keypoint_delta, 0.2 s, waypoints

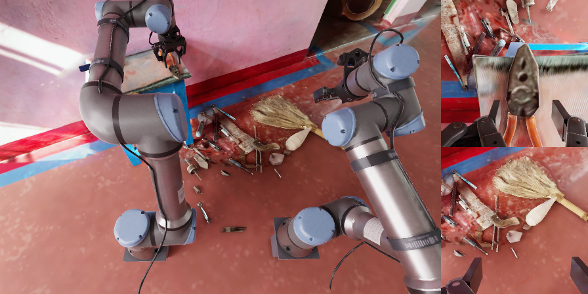R 389 585 558, 1 88 47, 100 -1 0, 88. L -191 668 837, 0 100 0, -90 0 -44, 55. Camera 1254, 2 85 53, 100 -3 0

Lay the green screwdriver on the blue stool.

L517468480507499504494499497
